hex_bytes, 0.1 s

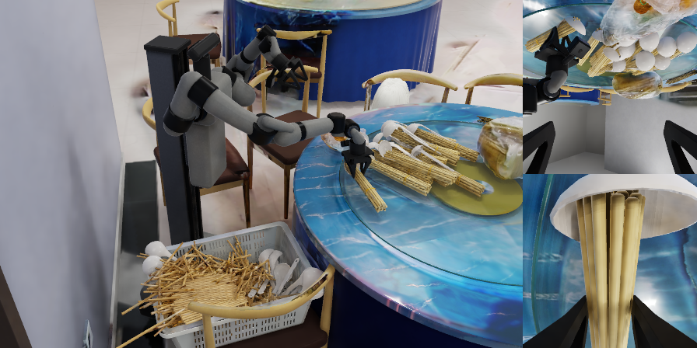R 354 1082 1580, 9 99 -12, 96 -6 28, 33. L 152 827 1821, 73 61 -29, 35 3 94, 89. Camera 1136, 0 56 83, 100 0 0

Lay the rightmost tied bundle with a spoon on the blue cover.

8047FF81A800800800DED800800800800800800020
